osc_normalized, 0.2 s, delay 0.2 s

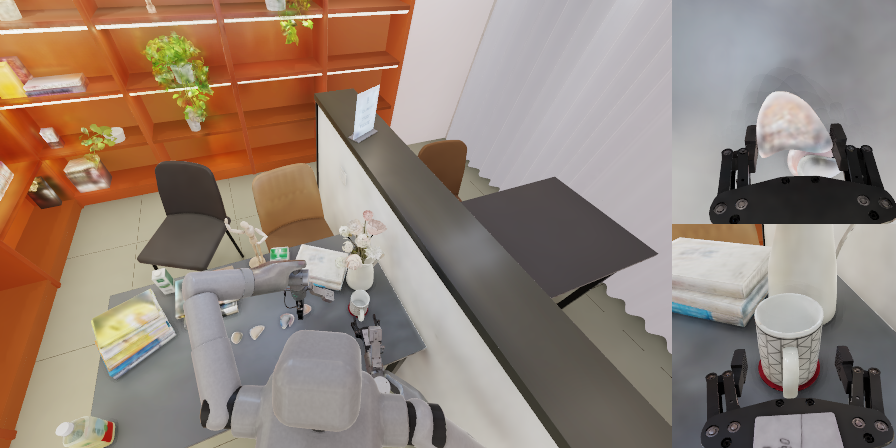R 351 -129 123, 97 17 -16, 17 -98 1, 69. L 404 127 50, -1 -1 -100, -100 -9 1, 56. Camera -97 -16 1176, 66 2 -75, 7 -100 3

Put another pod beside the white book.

[0.000, 0.000, 0.000, 0.000, 0.000, 0.000, -1.00, 0.005, -0.002, -0.051, 0.000, 0.000, 0.000, 0.57]
